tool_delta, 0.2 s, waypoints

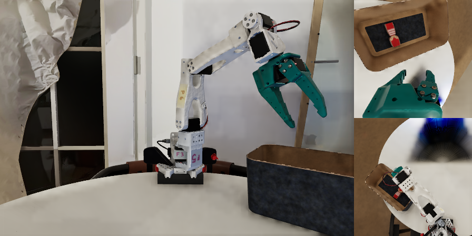R 177 39 354, 27 91 -30, 59 -40 -70, 37. Camera 208, 0 12 99, 100 -1 0

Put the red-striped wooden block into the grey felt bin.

done
